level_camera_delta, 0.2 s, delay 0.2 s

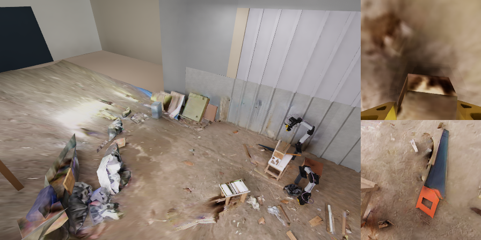R 1761 1784 2260, -42 89 19, 40 0 92, 94. L 1660 2341 1298, 0 100 -4, -14 -3 -99, 38. Camera 2089, 0 58 81, 100 0 0

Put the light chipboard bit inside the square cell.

R500500500500500500501 L496423490498500502462
